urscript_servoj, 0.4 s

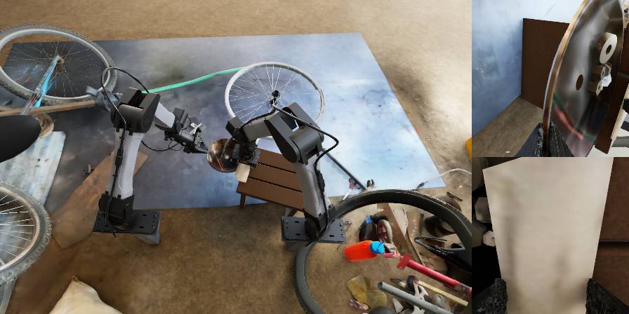R joints 40 126 70 -33 -1 54, 278 -80 256, -1 1 -100, -26 -97 0, 53. L joints -13 145 75 -14 53 -9, 349 85 227, -14 -79 -59, -7 -59 80, 5. Camera -185 -40 1179, 47 0 -88, 4 -100 2
servoj([0.6901, 2.2075, 1.2200, -0.5796, -0.0180, 0.9374]) # right
rq_move(111) # right
servoj([-0.2348, 2.5340, 1.3134, -0.2508, 0.9198, -0.1501]) # left
rq_move(241) # left

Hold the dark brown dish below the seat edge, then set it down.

servoj([0.7034, 2.2182, 1.3123, -0.6589, -0.0161, 0.9489]) # right
rq_move(124) # right
servoj([-0.1505, 2.6127, 1.3778, -0.3491, 0.9391, 0.0100]) # left
rq_move(255) # left
